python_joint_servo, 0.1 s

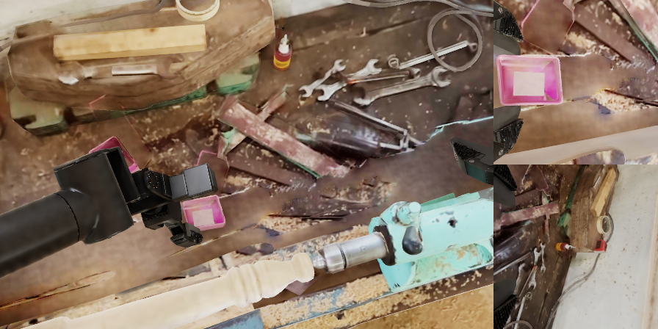R joints 16 -41 -59 -140 -28 80 58, 374 -435 373, 75 33 -57, 40 -92 -2, 82. L joints 91 158 61 -87 57 32 -26, 432 -3 60, -3 -37 -93, -100 7 0, 58. Camera 144 -26 1121, 32 -9 -94, -28 -96 0
right.servo_j([0.282, -0.717, -1.035, -2.451, -0.492, 1.396, 1.014])
right.gripper.move(0.082)
left.servo_j([1.591, 2.765, 1.065, -1.518, 0.992, 0.559, -0.458])
left.gripper.move(0.058)

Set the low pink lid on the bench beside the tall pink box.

left.servo_j([1.562, 2.566, 1.037, -1.684, 1.017, 0.576, -0.372])
left.gripper.move(0.018)
